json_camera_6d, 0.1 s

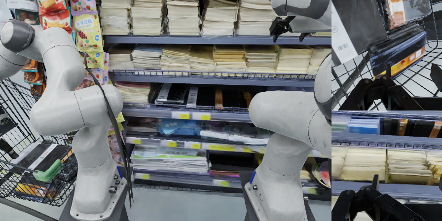R 445 -257 856, 10 39 91, -99 0 11, 88. L -671 205 1043, 61 75 28, 57 -17 -80, 60. Camera 732, -5 -81 -58
{"right": {"position": [0.445, -0.257, 0.856], "rotation": [-0.041, 0.919, -0.392, -0.994, 0.001, 0.108], "gripper": 0.088}, "left": {"position": [-0.671, 0.205, 1.043], "rotation": [0.552, -0.645, 0.528, 0.572, -0.168, -0.803], "gripper": 0.060}}

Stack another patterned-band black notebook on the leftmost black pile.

{"right": {"position": [0.445, -0.257, 0.856], "rotation": [-0.041, 0.919, -0.392, -0.994, 0.001, 0.108], "gripper": 0.088}, "left": {"position": [-0.697, 0.229, 1.078], "rotation": [0.509, -0.643, 0.572, 0.671, -0.120, -0.732], "gripper": 0.060}}
